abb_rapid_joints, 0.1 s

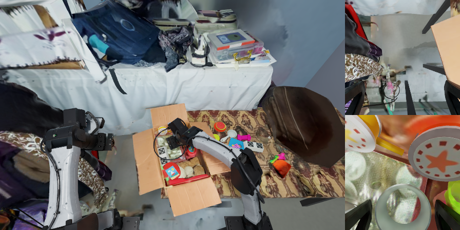R joints 43 119 100 -41 8 13, 396 26 112, 46 23 -86, 46 -89 1, 76. L joints 13 78 97 -84 6 12, 276 356 294, 45 0 -89, 0 -100 0, 98. Camera -67 44 882, 65 0 -76, -1 -100 0
T_ROB_R: MoveAbsJ [43.0,119.5,100.2,-41.2,8.2,13.0], vmax, fine, tool0;
T_ROB_R: g_MoveTo 76.3;
T_ROB_L: MoveAbsJ [13.4,77.6,97.3,-83.8,6.1,11.8], vmax, fine, tool0;
T_ROB_L: g_MoveTo 98.2;

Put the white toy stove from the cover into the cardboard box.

T_ROB_R: MoveAbsJ [43.0,117.7,101.3,-42.5,8.3,13.0], vmax, fine, tool0;
T_ROB_R: g_MoveTo 76.9;
